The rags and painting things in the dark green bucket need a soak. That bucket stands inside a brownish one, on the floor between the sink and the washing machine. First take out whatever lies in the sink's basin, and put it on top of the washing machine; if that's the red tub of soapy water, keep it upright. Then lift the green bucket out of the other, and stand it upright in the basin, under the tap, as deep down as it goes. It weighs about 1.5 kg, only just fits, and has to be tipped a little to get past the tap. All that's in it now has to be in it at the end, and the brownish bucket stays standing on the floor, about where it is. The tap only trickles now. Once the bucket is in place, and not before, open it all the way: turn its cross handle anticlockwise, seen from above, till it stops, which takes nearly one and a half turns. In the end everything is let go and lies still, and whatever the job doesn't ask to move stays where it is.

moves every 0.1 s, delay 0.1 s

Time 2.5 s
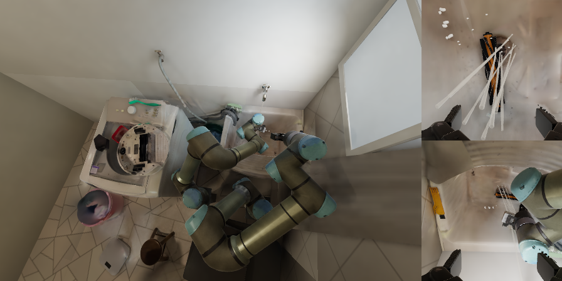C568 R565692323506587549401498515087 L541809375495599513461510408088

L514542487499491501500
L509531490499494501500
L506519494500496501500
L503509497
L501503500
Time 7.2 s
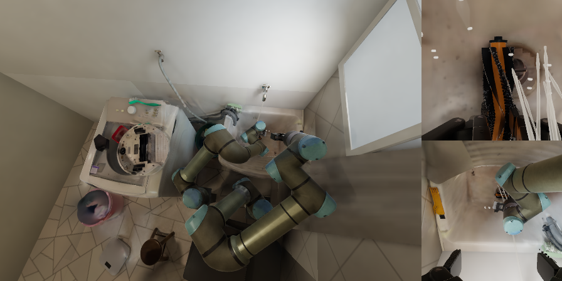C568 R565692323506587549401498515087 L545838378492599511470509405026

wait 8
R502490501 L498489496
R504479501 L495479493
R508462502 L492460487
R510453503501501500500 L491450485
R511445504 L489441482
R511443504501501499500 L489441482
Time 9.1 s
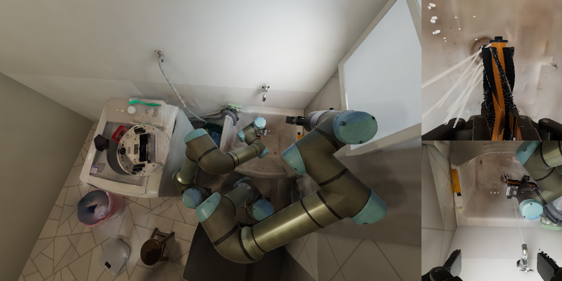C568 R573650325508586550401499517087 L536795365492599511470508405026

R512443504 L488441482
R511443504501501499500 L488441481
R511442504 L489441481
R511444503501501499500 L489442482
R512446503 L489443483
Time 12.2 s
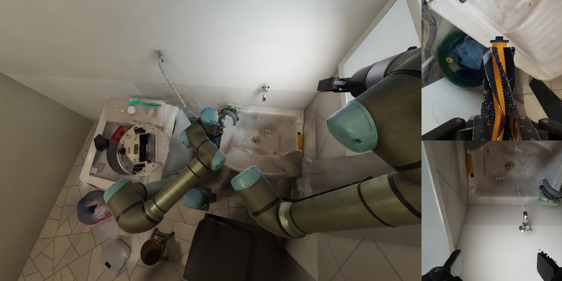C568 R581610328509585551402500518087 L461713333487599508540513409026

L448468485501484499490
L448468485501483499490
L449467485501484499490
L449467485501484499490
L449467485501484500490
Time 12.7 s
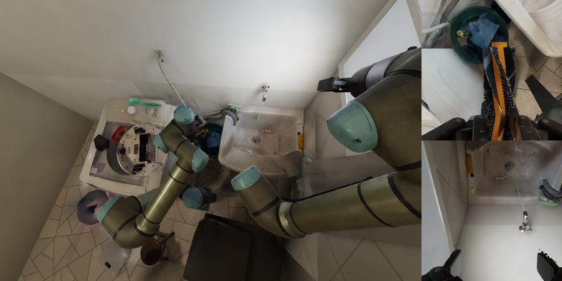C568 R581610328509585551402500518087 L437698327486599507562514422026

L448468485501484500490
L448468485501484500490
L448468485502484499490
L448467485501484499490
L448467485501484499490
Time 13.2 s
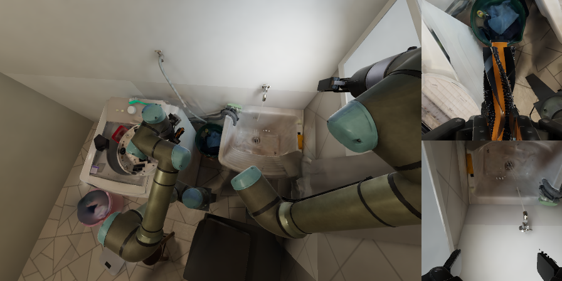C568 R581610328509585551402500518087 L414683320485599505579515441026

L449468485501484500490
L450469485501484500490
L450469486501484500490
L458474488500487499490
L468480491501490499490
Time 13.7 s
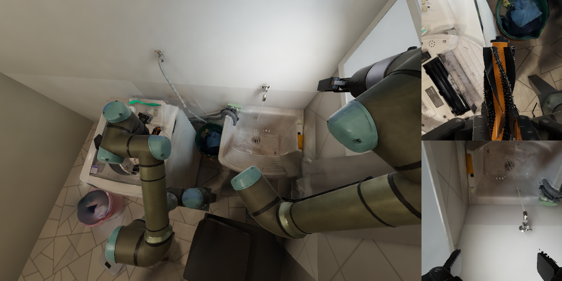C568 R581610328509585551402500518087 L391669314485599503591515462026

L484490495500495499490
L493496498
hold
hold
hold
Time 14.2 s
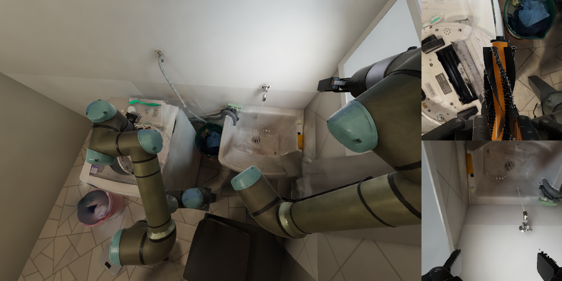C568 R581610328509585551402500518087 L387666312485599502593515467026

L497502505
L484505515500499500490
L464511530500497500490
L439519540500496499490
L414529542500495499490
L389539535500495499490
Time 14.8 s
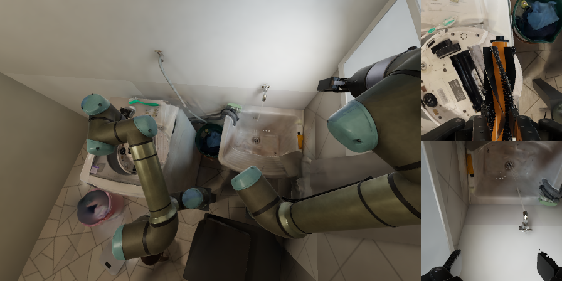C568 R581610328509585551402500518087 L368673325486599502594514470026

L369549519500494499490
L356557499501494499490
L405540492501496500490
L407542478500496501490
L405546465500496501490
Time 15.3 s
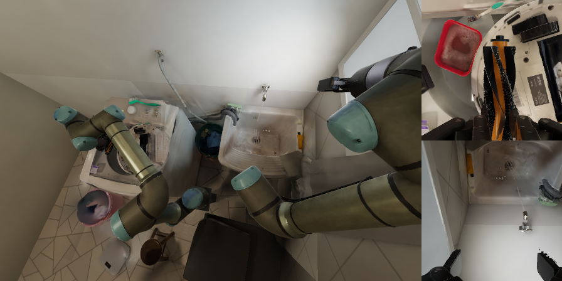C568 R581610328509585551402500518087 L319692328486599502596514477026

L414541466500496500490
L431536464
L444530466500498500490
L443533463
L476514484
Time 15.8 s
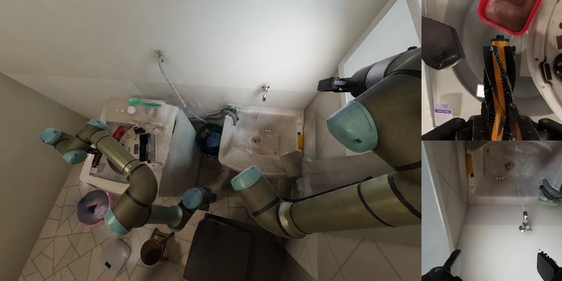C568 R581610328509585551402500518087 L283710311486599501597514483026

L494504496
hold
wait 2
L500506500
L500512500
L500517500
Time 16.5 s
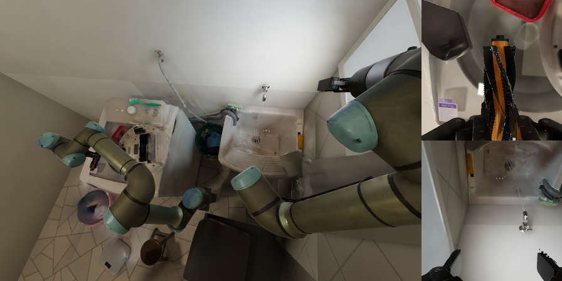C568 R581610328509585551402500518087 L281713310486599501597514483026

L500517500
L500517500
L501517500
L501517500
L501517500
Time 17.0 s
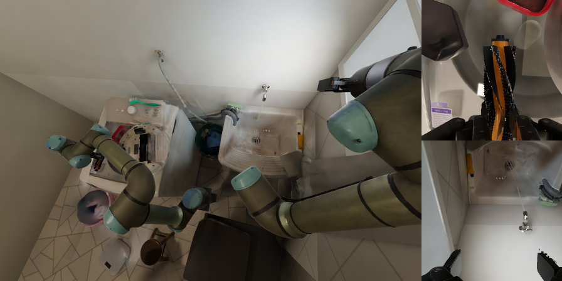C568 R581610328509585551402500518087 L281721310486599501597514483026

L500516500
L500516500
L500517500
L500518500
L500517500
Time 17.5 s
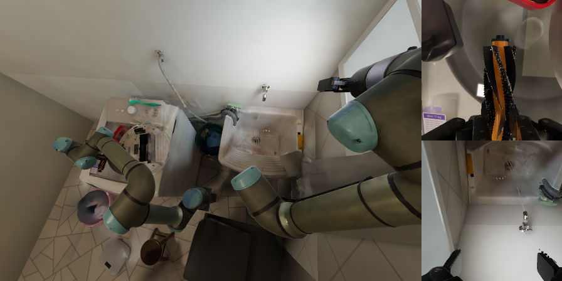C568 R581610328509585551402500518087 L281728310486599501597514483026

L500516500
L501512500
L501511500
L500510500
L500511500
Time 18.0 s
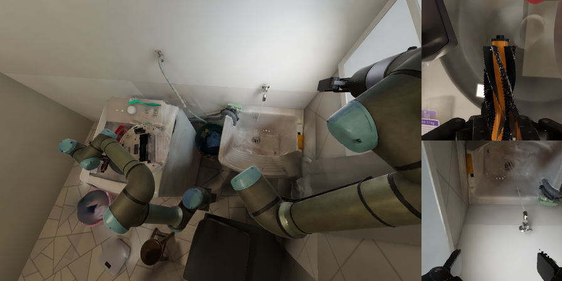C568 R581610328509585551402500518087 L281733310486599501597514483026

L500510500
L501509500
L500508500
L500508500
L500508500
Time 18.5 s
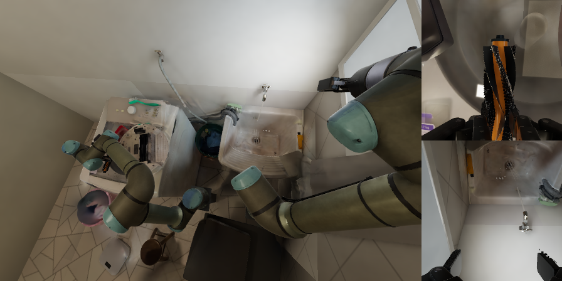C568 R581610328509585551402500518087 L281737310486599501597514483026

L501507500
L501506500
L500505500
L500505500
L500505500
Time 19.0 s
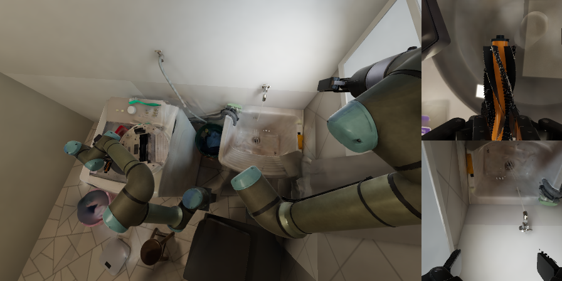C568 R581610328509585551402500518087 L281739310486599501597514483026

L501505500
L500504500
L500504500
L500504500
L500504500
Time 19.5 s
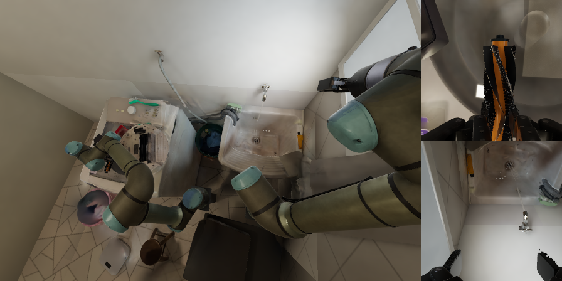C568 R581610328509585551402500518087 L281740310486599501597514483026

L501504500
L500504500
L501504500
L500503500
L501503500
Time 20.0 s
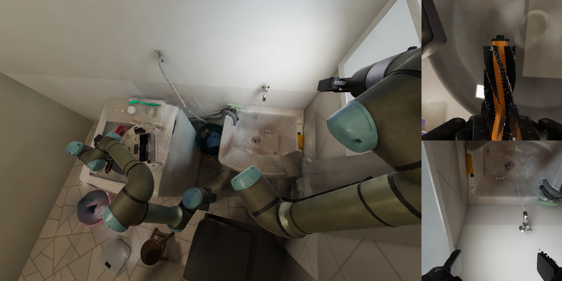C568 R581610328509585551402500518087 L281742310486599501597514483026

L500503500
L500503500
hold
hold
hold
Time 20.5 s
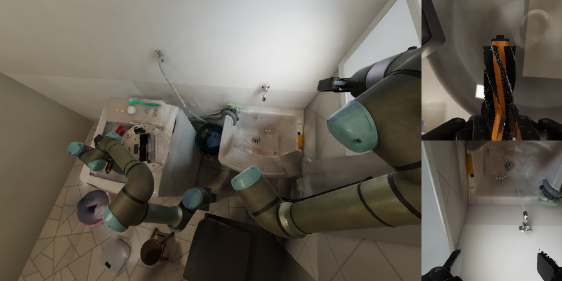C568 R581610328509585551402500518087 L281742310486599501597514483026

hold
L500500500500500500529
L500500500500500500529
L500500500500500500529
L500500500500500500521
L500500500500500500508
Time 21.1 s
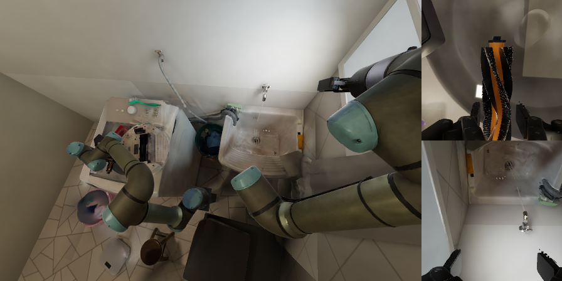C568 R581610328509585551402500518087 L281742310486599501597514483055

hold
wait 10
L500489500
L500477500
L500457500
L500446500
